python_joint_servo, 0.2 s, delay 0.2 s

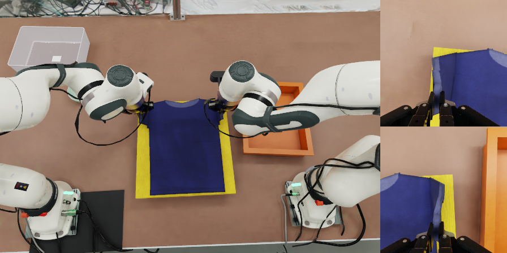R joints 39 -6 11 -148 -8 148 59, 306 -168 155, 16 2 -99, -2 -100 -2, 11. L joints -14 -7 -40 -146 7 145 -64, 307 168 159, 17 2 -99, 9 -100 0, 11. Camera -159 -10 1099, 39 -2 -92, -4 -100 1
right.servo_j([0.689, -0.110, 0.200, -2.583, -0.148, 2.592, 1.029])
right.gripper.move(0.011)
left.servo_j([-0.243, -0.120, -0.692, -2.553, 0.114, 2.539, -1.122])
left.gripper.move(0.011)

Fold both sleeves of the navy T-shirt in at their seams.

right.servo_j([0.716, -0.042, 0.222, -2.481, -0.154, 2.547, 0.962])
right.gripper.move(0.000)
left.servo_j([-0.243, 0.002, -0.724, -2.426, 0.212, 2.497, -1.107])
left.gripper.move(0.000)
